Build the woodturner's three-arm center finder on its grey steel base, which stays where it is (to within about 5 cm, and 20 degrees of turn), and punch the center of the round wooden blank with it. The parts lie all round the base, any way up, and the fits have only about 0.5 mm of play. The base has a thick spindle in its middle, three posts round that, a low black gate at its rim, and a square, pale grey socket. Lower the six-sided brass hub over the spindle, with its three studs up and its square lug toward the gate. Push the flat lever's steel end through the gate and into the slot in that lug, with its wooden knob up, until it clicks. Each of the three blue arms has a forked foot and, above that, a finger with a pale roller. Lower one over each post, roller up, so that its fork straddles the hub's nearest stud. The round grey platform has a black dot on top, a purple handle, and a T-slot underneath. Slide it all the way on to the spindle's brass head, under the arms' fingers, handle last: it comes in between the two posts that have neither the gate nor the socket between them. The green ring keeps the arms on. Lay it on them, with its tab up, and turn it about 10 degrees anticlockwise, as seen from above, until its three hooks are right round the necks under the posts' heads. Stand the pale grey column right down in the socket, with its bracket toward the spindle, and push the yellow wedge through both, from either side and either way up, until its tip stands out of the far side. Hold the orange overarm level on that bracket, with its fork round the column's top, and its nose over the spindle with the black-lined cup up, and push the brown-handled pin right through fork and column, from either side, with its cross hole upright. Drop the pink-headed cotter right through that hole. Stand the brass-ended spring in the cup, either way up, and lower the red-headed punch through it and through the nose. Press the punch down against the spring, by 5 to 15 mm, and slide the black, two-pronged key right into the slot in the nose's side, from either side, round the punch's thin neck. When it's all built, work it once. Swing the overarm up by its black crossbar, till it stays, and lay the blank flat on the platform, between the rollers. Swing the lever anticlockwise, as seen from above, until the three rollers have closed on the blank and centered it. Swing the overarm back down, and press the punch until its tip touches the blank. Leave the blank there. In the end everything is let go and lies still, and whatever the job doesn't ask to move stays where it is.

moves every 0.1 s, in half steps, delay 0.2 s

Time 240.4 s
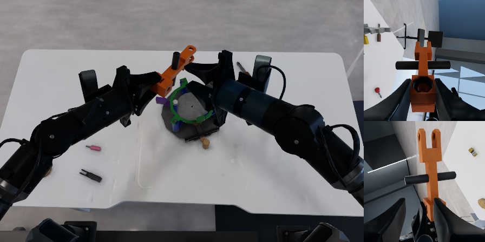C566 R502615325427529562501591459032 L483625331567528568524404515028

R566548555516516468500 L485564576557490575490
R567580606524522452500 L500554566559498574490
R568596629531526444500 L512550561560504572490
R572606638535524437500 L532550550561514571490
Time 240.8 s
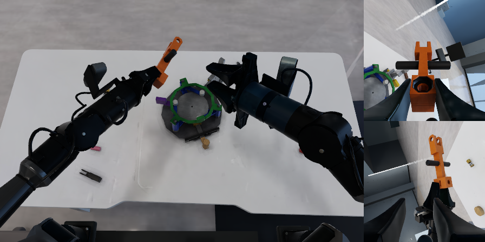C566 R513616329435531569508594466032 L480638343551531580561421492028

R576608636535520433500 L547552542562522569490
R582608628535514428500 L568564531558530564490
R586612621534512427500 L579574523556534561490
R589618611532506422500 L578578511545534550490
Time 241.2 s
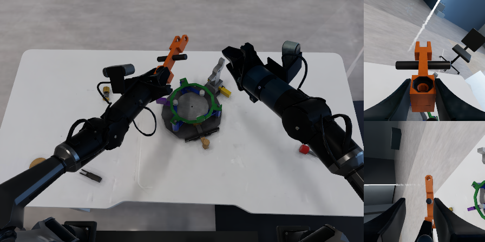C566 R526632352456534583537591482032 L487650352549526583584458464028

R590624602529500420500 L574578502536532543490
R588634588528492417500 L561566497526528531490
R586642575526486416500 L550556496520524522490
R579652555523478417500 L539538496516518513490
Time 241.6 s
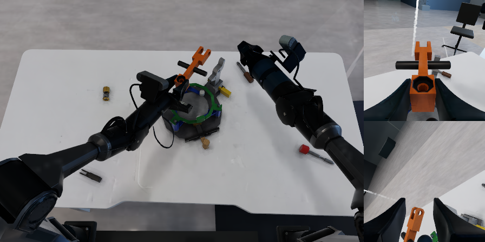C566 R541651369473533590572569496032 L499667353557527578582490444028

R574658539520472419500 L531524497514514508490
R562660516517466427500 L521502500511510501490
R553658500515462435500 L513490501507506499490
R536646481512460449500 L507490499505504498490
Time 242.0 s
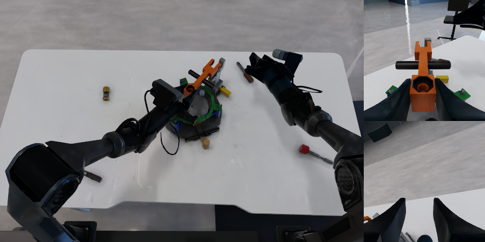C566 R554675377475532591594531515032 L504674353561527575578499437028

R525632471512462458500 L503490499
R512608470508468473500 L503488499
R504590477506474481500 L503488499
R495562497502484488500 L503490499
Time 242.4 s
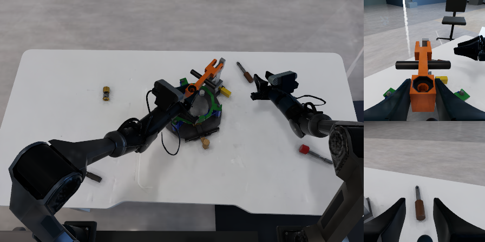C566 R560696374464533587593505536032 L504674353562527574577500436028

R488544514499492493500 L502490501
R491524516 L500492500
R497516510 L500494500
R497516501 L500496500
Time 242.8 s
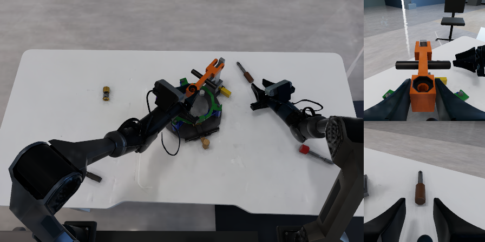C566 R559702375459533585590500543032 L505674353562526574576501435028

R498518499
R498518499
R498518499
R501516498
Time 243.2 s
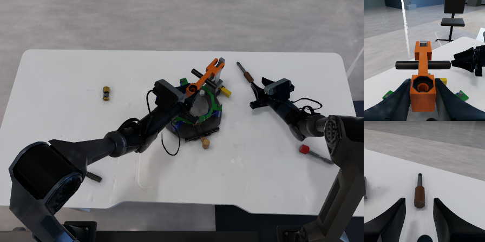C566 R558702375459532585590500543032 L505674353562526574576501435028

R501510498
R503506499
R502504501
hold
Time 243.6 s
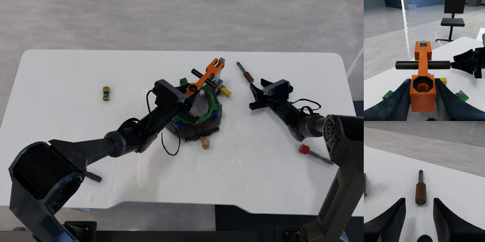C566 R558704375459534585590500543032 L505674353562526574576501435028

hold
hold
hold
R493504512501500503512
R488510525501500503512
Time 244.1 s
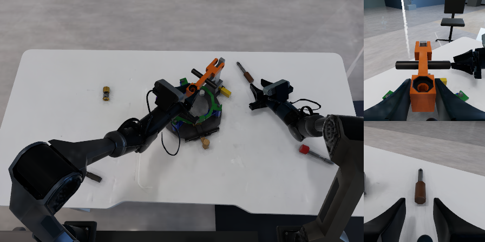C566 R558704375459534585590500543032 L505673353562525574576501435028

R481514538499500502505
R479516541
R481514538
R483514534
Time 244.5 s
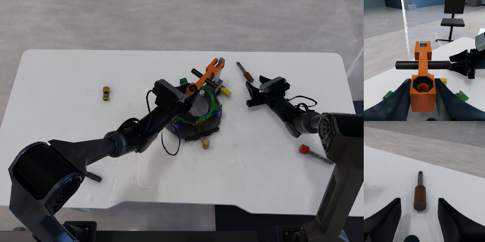C566 R556706380459534585590499544044 L505673353562525574576501435028

R487510527
R490508522
R494506515
R497504510
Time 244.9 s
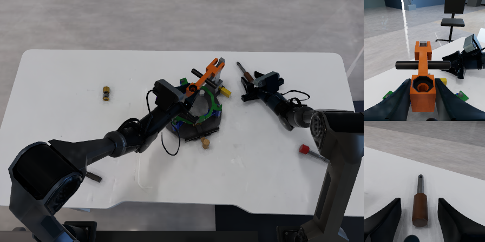C566 R553709385459534585590499544044 L505673353562525574576501435028

R500502504
R499500502
hold
hold
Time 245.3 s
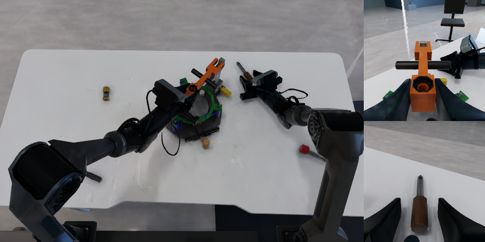C566 R553709386459534585590500544044 L505673353562525574576501435028

hold
R500498500502500501460
R500500500502500501460
R500498500502500501472
